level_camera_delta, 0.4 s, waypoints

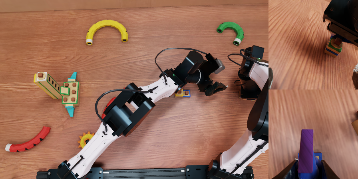R 469 871 293, 51 85 -11, -23 2 -97, 27. L 326 844 347, 93 36 4, 16 -31 -94, 92. Camera 908, -1 94 34, 100 1 0

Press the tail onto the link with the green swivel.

R488526487494497507473 L500500500500500500501
